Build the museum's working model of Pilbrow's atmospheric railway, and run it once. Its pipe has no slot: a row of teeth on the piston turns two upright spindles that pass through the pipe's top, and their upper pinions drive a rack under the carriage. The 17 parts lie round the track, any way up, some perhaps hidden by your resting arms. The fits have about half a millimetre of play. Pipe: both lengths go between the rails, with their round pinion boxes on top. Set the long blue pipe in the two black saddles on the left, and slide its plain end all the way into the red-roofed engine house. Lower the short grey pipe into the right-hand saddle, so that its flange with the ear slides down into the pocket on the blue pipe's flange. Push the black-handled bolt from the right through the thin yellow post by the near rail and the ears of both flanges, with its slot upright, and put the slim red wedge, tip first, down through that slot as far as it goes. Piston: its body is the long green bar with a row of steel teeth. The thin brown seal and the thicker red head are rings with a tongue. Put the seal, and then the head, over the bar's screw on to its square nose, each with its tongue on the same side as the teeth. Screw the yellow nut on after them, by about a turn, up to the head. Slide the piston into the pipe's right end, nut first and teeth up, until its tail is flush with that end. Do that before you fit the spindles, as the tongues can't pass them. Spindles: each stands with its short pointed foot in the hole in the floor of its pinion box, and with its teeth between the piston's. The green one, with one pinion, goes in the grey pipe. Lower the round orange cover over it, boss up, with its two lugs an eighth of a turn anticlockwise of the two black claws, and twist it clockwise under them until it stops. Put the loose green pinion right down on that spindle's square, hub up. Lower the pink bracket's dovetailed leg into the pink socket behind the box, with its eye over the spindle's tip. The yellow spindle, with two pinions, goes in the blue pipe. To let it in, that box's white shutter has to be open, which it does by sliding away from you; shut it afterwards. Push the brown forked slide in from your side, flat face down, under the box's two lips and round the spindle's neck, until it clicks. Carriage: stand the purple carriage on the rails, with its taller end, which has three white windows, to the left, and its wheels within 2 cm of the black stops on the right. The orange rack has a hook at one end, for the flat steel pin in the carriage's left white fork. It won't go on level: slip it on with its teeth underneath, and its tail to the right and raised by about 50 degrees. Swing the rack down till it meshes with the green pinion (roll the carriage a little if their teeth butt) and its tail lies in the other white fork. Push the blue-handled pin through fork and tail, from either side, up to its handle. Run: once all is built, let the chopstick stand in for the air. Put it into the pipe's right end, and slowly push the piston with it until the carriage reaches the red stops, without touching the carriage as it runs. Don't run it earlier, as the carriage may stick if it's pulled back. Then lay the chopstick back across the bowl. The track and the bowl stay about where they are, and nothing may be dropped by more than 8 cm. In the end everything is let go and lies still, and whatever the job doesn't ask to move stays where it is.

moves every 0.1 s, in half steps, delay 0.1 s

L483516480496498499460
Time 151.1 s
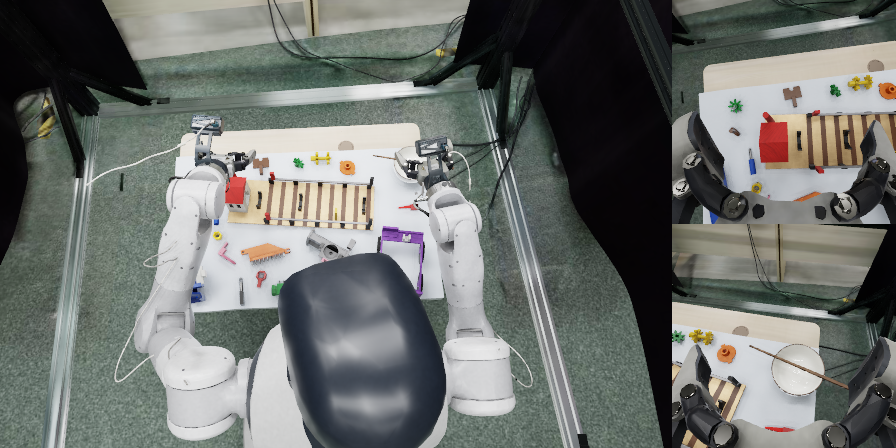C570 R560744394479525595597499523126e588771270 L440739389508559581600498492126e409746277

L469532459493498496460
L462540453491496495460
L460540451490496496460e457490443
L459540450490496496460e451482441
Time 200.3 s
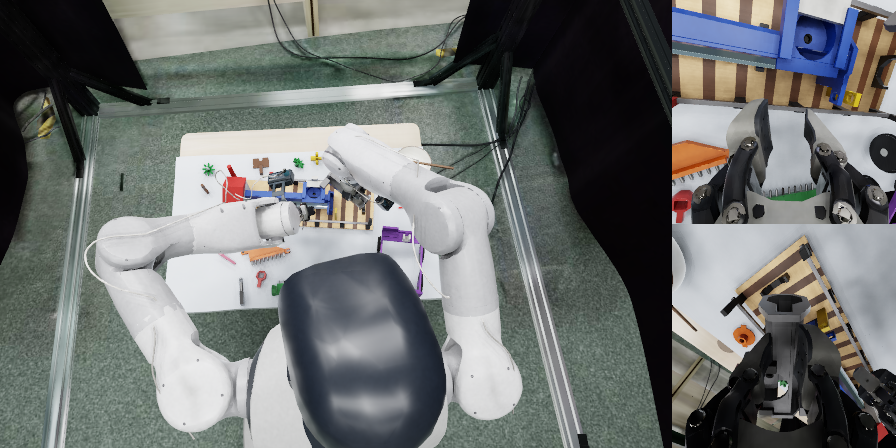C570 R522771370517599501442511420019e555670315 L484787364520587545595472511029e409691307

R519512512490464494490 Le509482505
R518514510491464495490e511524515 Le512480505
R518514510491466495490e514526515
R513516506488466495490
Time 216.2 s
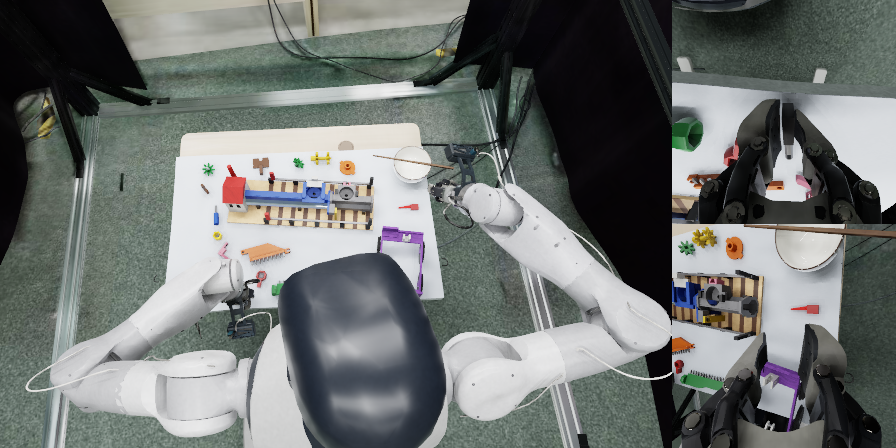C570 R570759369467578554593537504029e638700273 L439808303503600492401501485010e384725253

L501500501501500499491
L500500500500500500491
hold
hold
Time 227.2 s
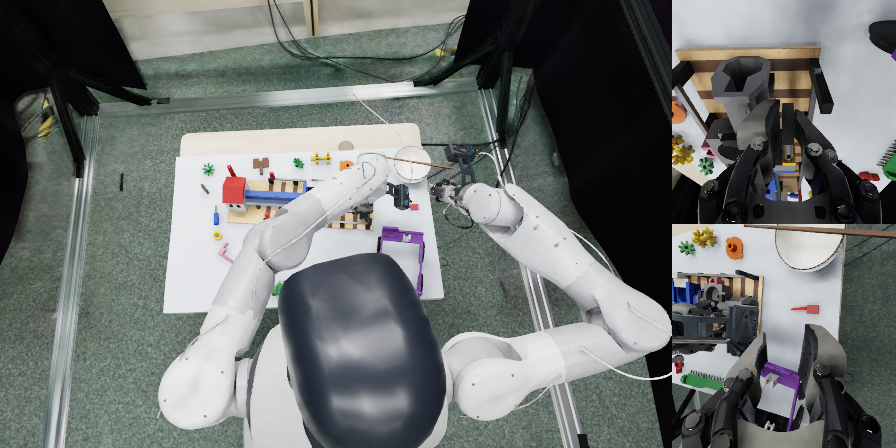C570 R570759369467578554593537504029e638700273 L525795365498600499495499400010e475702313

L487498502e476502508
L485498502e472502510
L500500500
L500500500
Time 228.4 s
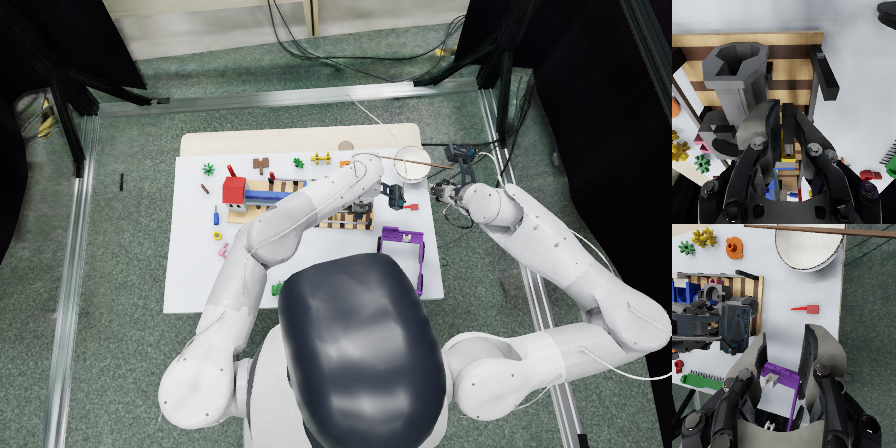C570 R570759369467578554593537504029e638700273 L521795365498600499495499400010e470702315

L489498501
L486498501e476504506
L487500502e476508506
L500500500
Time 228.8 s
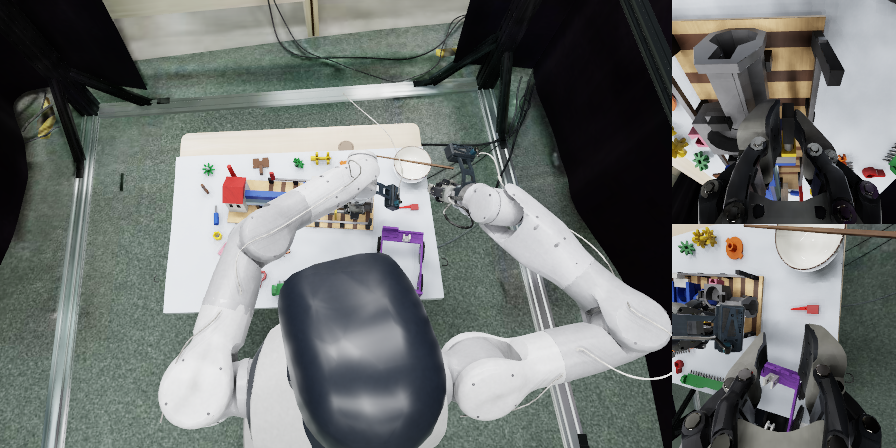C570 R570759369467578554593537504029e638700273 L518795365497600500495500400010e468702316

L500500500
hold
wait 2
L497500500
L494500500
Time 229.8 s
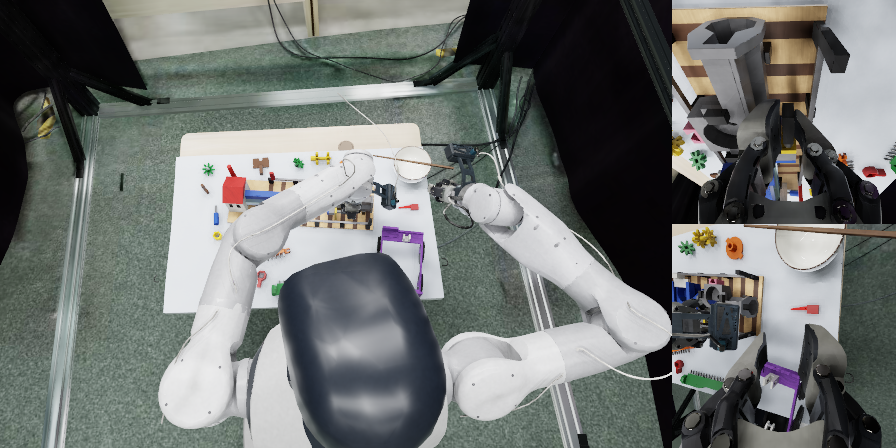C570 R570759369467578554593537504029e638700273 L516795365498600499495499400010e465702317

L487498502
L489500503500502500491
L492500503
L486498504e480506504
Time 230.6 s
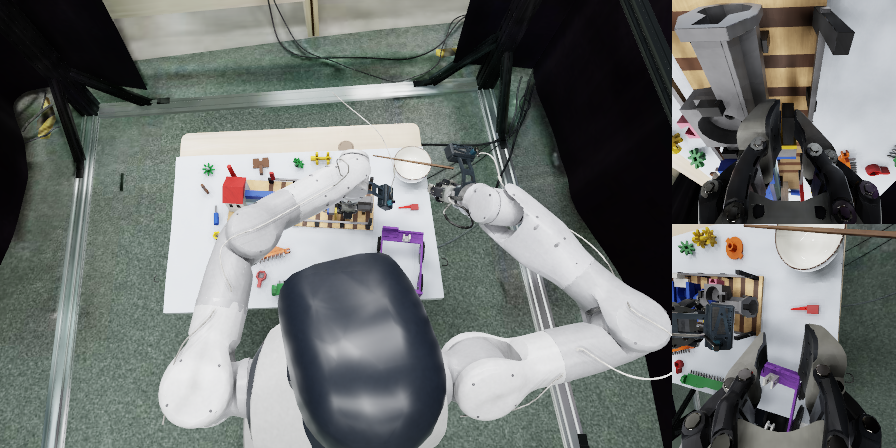C570 R570759369467578554593537504029e638700273 L514795365498600499494499400010e462703317

hold
hold
L499500501500502500514
L500500500500502500510
L500500500500500500507
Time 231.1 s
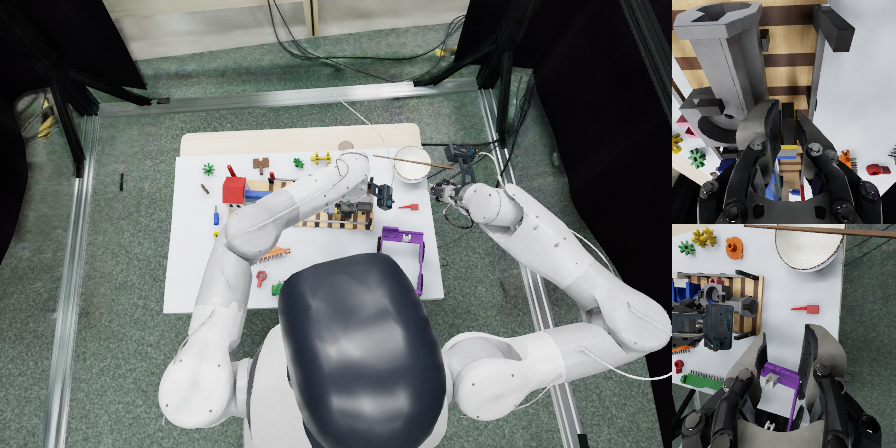C570 R570759369467578554593537504029e638700273 L514795365498600499494499400015e461703317

hold
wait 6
R497512503499488489508 L497476500
R496524504497476476508 L494452500500498500500
R498530506497472473506 L478448504508484497500
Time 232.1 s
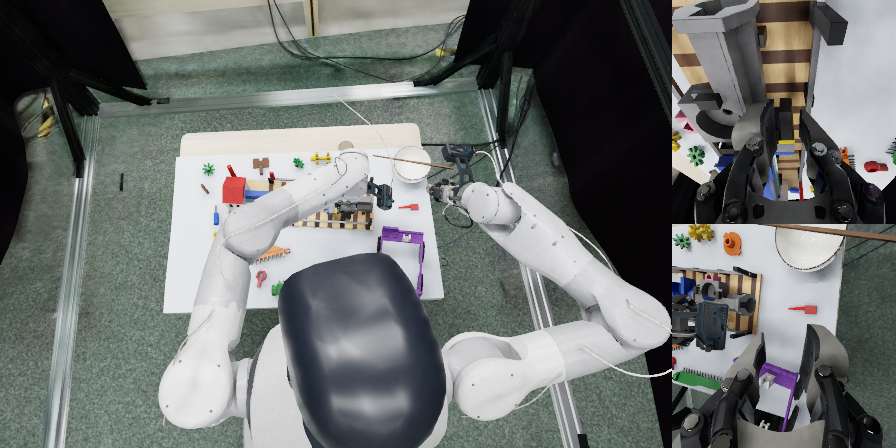C570 R570760369468580552594531510033e637698275 L513793365498600499494499400019e459701318

R498530506496472475500 L463458502512472495500
R499532504496472475500 L453466496511468494500
R499530504496470475500 L454468494511468491500
R499530504494470476500 L453470496511470491500
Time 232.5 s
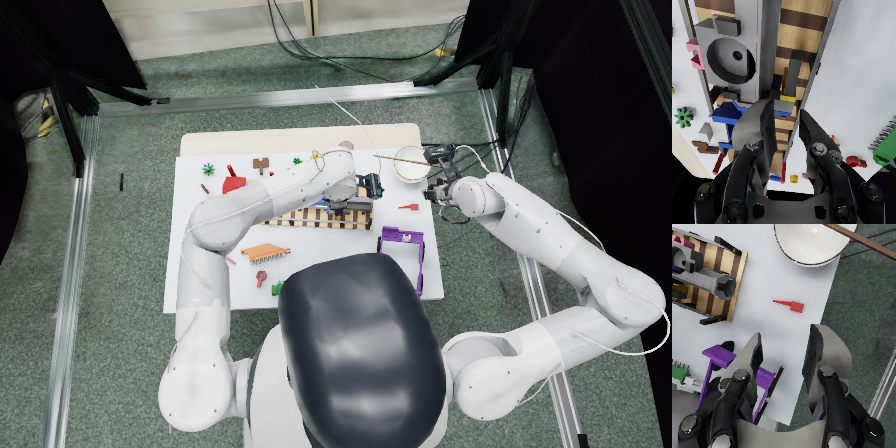C570 R569766370473586543594514530037e633692283 L505785366501600507516507401019e446694319

R499530507494470476500 L453470496511470491500
R500532506493470478500 L453472496511468488500
R499530504493470478500e475496537 L450474496509468487500e419496479
R500530506495470479500e475500537 L449476495509468487500e422502476
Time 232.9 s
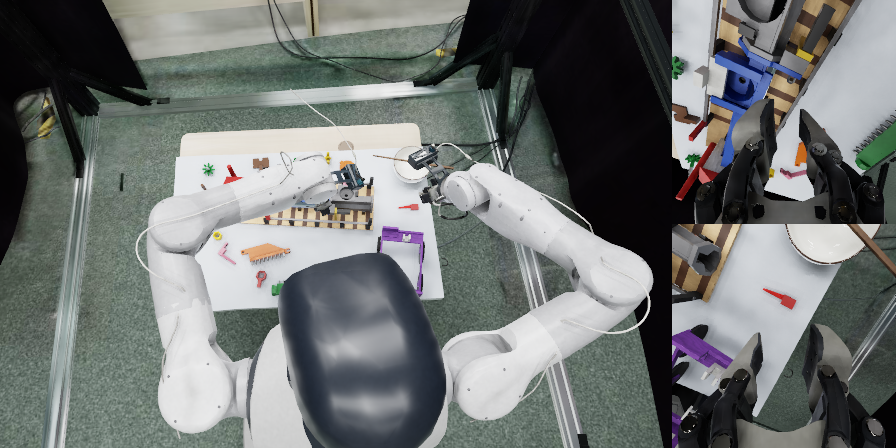C570 R569772371479592534586501550037e627688291 L495779366505599516540512409019e430689316

R495530506495468482500 L453478493509468487500
R498530506492468482500 L453478493508470485500
R499530504490468481500 L451476494508470485500
R499530507492468482500 L449474497508468485500
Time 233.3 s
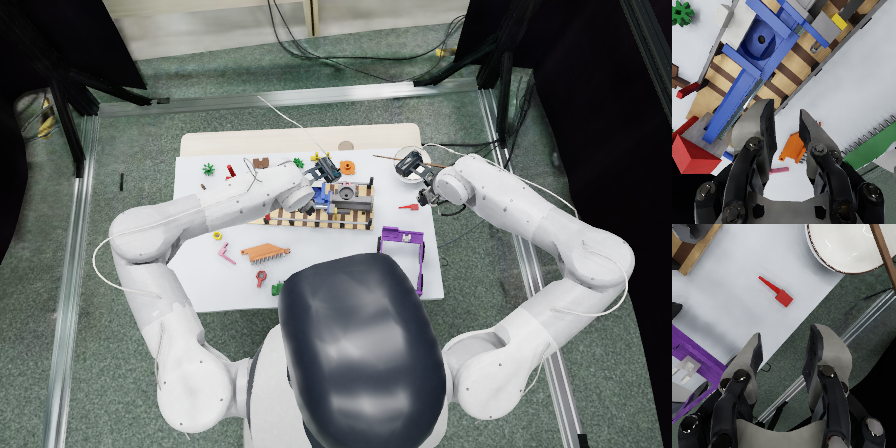C570 R568777372484595525571493570037e622687299 L484775365510597524562513422019e415689310

R499530507492468482500 L452474497508468485500
R500530506491468484500 L452474497509468484500
R499530504489468485500 L451476494507470483500e439516451
R500530506489468485500e466518532 L449478495506470481500e440520447
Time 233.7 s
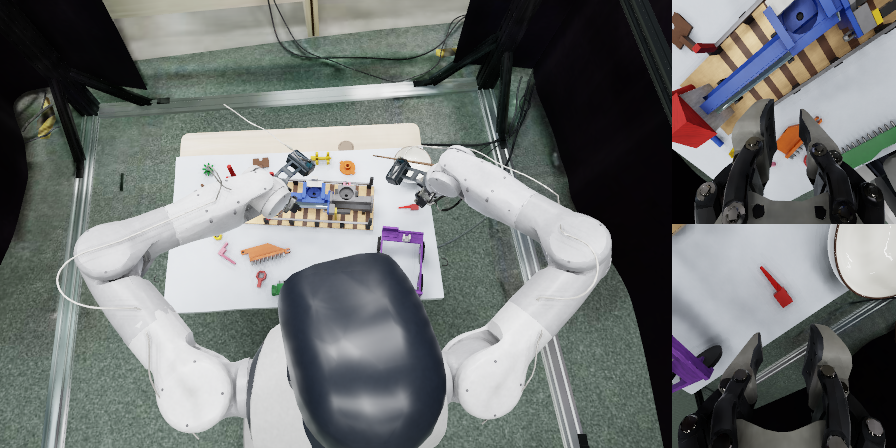C570 R567783373490598516551491585037e614687306 L473769365514594533580509440019e402689302

R500530506489466485500e466522532 L450478496506470481500
R495530506489466488500 L450478496506470481500
R496530507488466489500 L450478496504470480500
R498530506488468489500 L449478497506470478500
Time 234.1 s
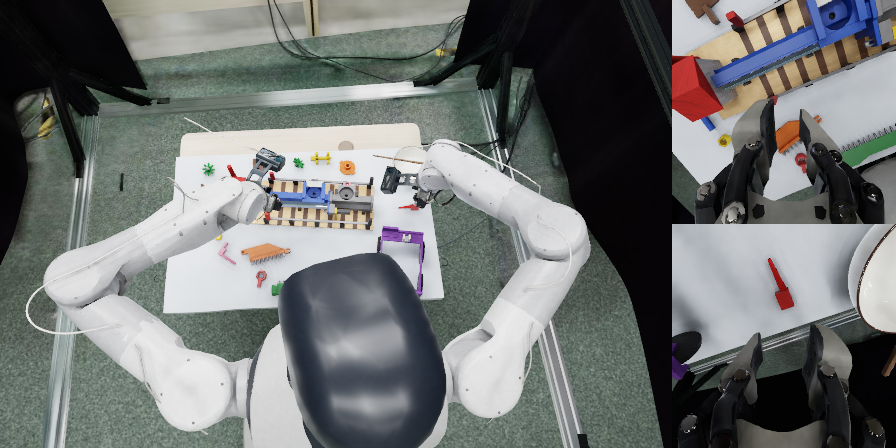C570 R566789374497600506527495596037e607690312 L463765364518590540592499460019e392691291

R500530506488468489500 L449476497506470478500
R499532504487468491500 L449478495503470479500
R499532504487470491500 L446476498506470478500
R500536503493484496500 L450478499504474480500
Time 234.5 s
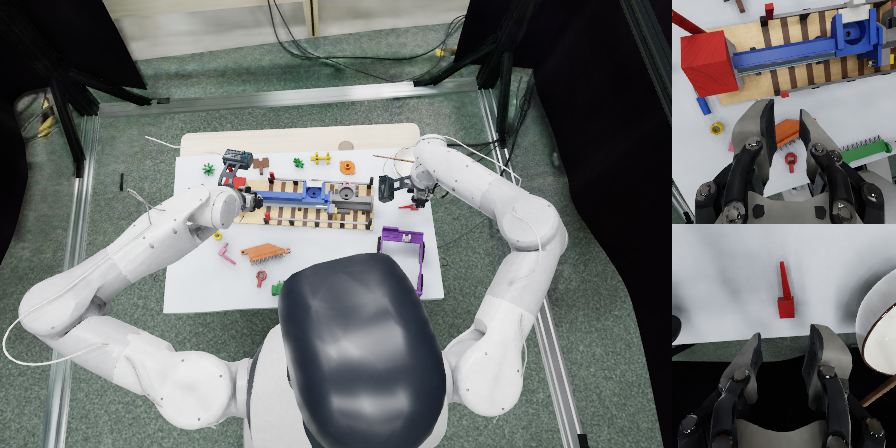C570 R566795375504600497503503600037e599694317 L452760364522585548597485481019e384693279

R499534501 L460484497502478483500
R501530499 L469486499502484486500
R499516501 L482492500502492491500
R499506501 L484494500502492494500
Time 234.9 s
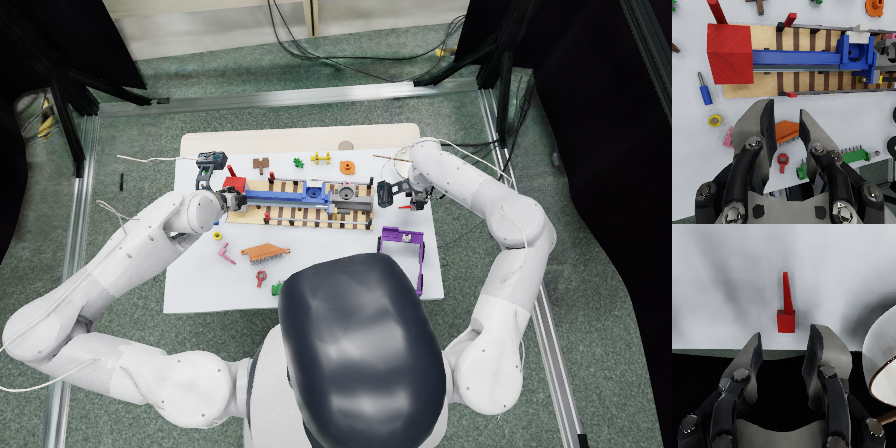C570 R566801375505600495499505600037e597698319 L445757363525582552596474495019e380693269

L486494498501492493500
L484494500501492493500
L486494501501492493500
L487494499501494493500
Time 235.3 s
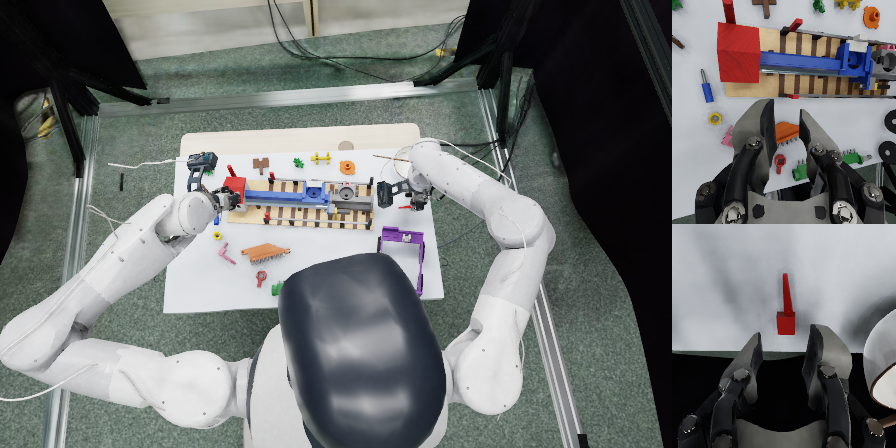C570 R566801375505600495499505600037e596698319 L441756363526580554595469500019e379693266

L487494499502494494500
L487494499502492494500
L493496499
hold
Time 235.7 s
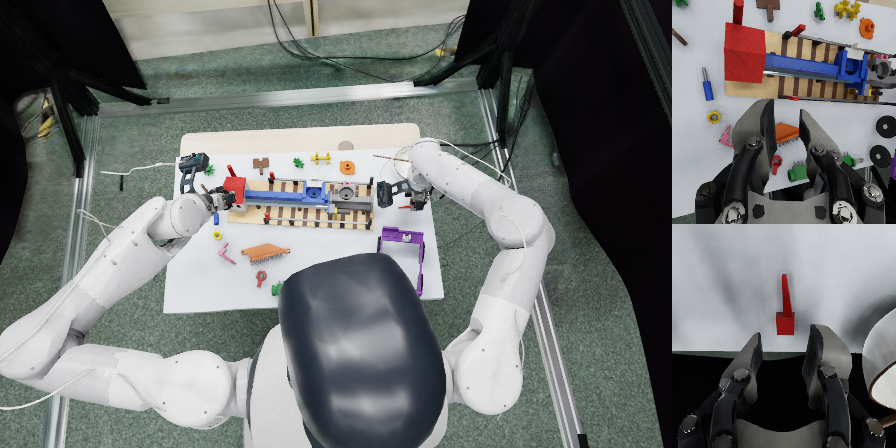C570 R566801375505600495499505600037e596698319 L439754363527578556594465505019e378692263

Re493492502
Re493492502
hold
hold
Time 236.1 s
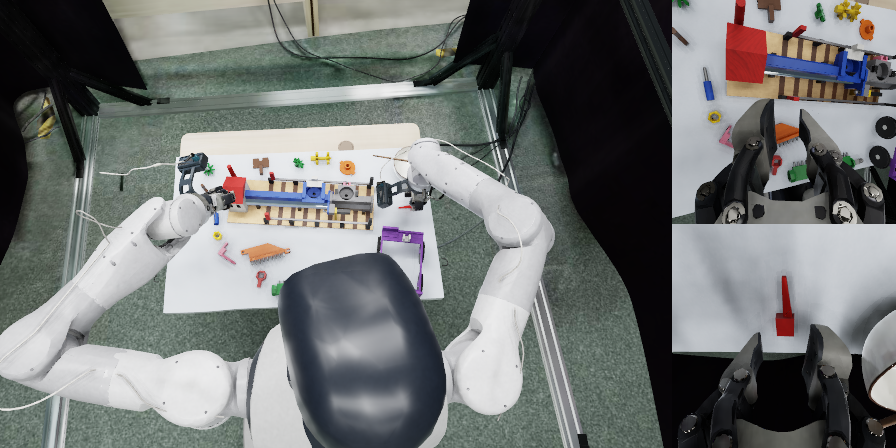C570 R566801375505600495498505600037e595697319 L439754363527578557593465505019e378692263

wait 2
R503504500504498493500
R506510500509498487500
R501508496505498491500
R501510496
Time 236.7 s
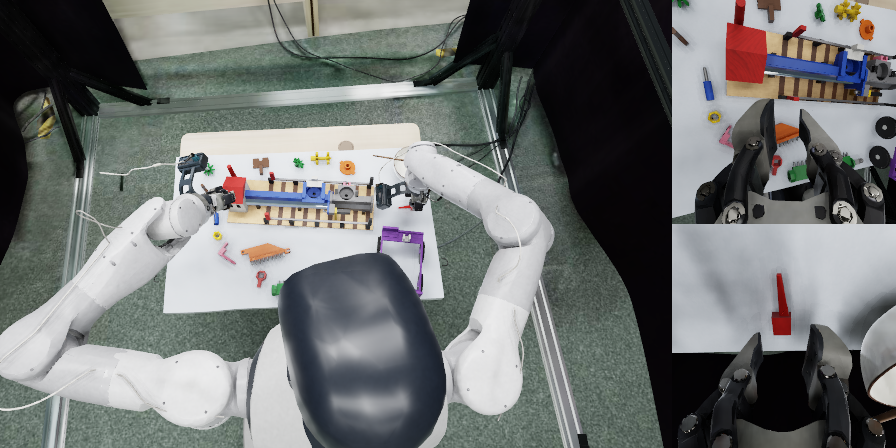C570 R566802376510600499498501600037e595697319 L439754363527578557593465505019e378692263

R503512500
R501512499
R501512499
R503514500
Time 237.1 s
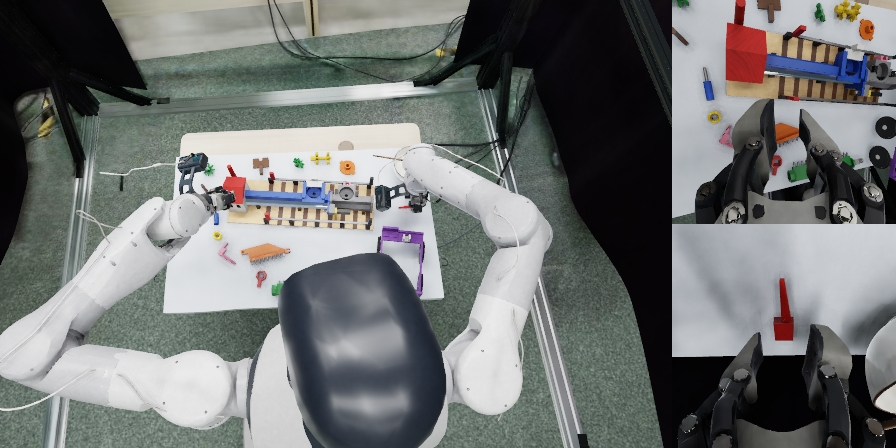C570 R567804375510599499498501600037e594698320 L439754363527578557593465505019e378692263

R503510500
R501510499
R501510499
R501508499
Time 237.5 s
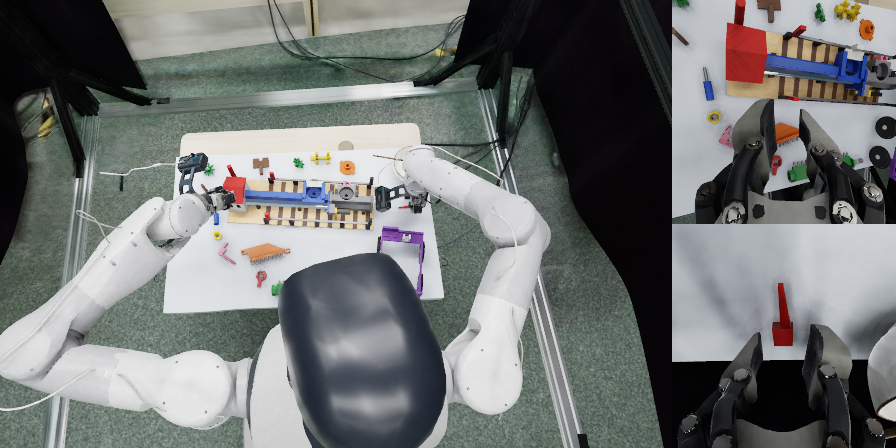C570 R567806375510599499498501600037e594699320 L439754363527578557593465505019e378692263

R503504500
hold
hold
R501502499501500499463
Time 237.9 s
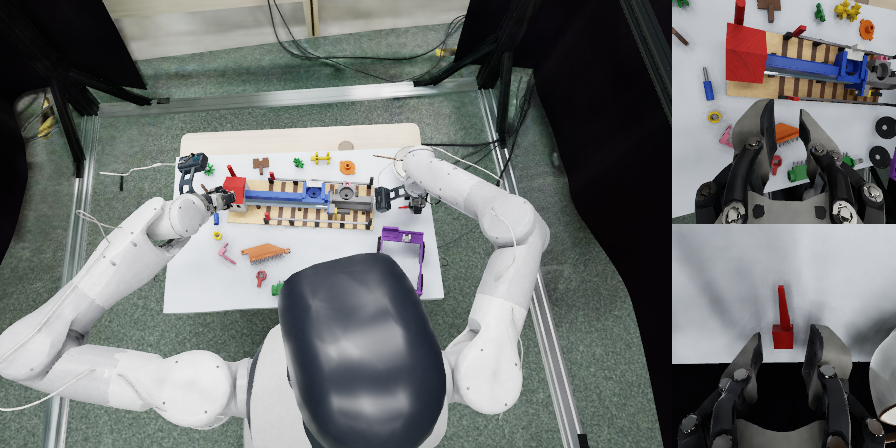C570 R567807375510599499498501600037e594699320 L439754363527578557593465505019e378692263

R501502499501500499463
R500500497500498500476
R501500499500498500484
R501500499500500500484
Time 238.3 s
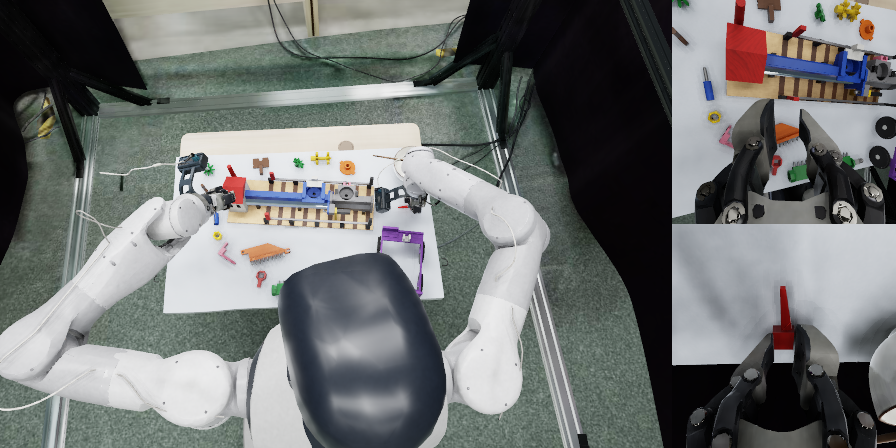C570 R567807375511599500498500600016e594699320 L439754363527578557593465505019e378692263

R503500497499500499484
hold
hold
hold
